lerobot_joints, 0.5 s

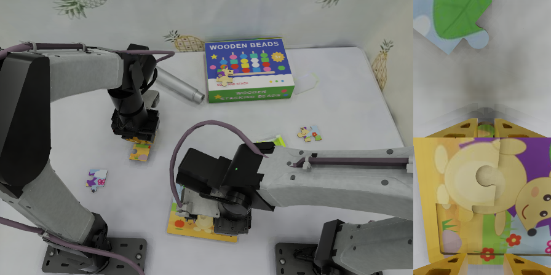R joints 67 78 38 -46 1 -20, 84 -36 36, 5 6 -100, 100 -5 4, 23. L joints -13 97 55 -49 0 -7, 266 171 31, -1 1 -100, -10 -99 -1, 10. Camera -77 -8 635, 50 3 -87, 4 -100 -2
{"right_j1.pos": 67.3, "right_j2.pos": 78.2, "right_j3.pos": 38.5, "right_j4.pos": -46.3, "right_j5.pos": 1.3, "right_j6.pos": -19.8, "right_grip.pos": 25, "left_j1.pos": -12.9, "left_j2.pos": 97.1, "left_j3.pos": 55.3, "left_j4.pos": -49.1, "left_j5.pos": 0.3, "left_j6.pos": -6.9, "left_grip.pos": 11}

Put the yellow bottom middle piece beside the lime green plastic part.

{"right_j1.pos": 70.7, "right_j2.pos": 80.4, "right_j3.pos": 41.1, "right_j4.pos": -43.9, "right_j5.pos": 0.9, "right_j6.pos": -15.9, "right_grip.pos": 26, "left_j1.pos": -10.1, "left_j2.pos": 98.3, "left_j3.pos": 58.3, "left_j4.pos": -46.3, "left_j5.pos": -0.5, "left_j6.pos": -3.9, "left_grip.pos": 4}
